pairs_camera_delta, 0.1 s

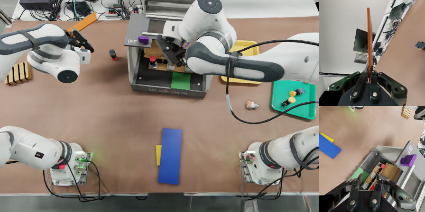R 50 -217 814, -25 18 95, -54 -84 1, 46. L -453 -363 902, -28 -73 62, 39 50 77, 5. Camera 1042, -1 -35 -94

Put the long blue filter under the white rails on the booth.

R: position x=+8 y=+46 z=+12 rotation rx=-0.4 ry=-0.5 rz=-8.8 grip=+12 | L: position x=-45 y=-3 z=-11 rotation rx=-3.1 ry=+2.8 rz=-9.4 grip=-5
